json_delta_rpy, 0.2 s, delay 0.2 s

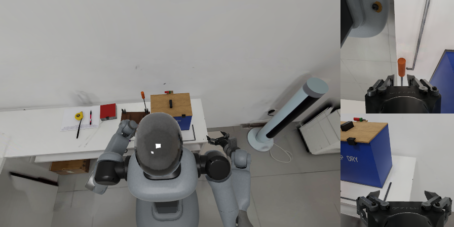R 291 -334 199, 76 24 -60, 27 -96 -5, 102. L 310 32 51, -5 -65 -76, 100 3 -9, 31. Camera -182 -24 1323, 49 -2 -87, -4 -100 0

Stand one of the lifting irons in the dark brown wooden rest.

{"left": {"position": {"x": -0.4, "y": -0.4, "z": -0.8}, "rotation": {"roll": -0.2, "pitch": 0.5, "yaw": 0.3}, "grip": 0.31}}
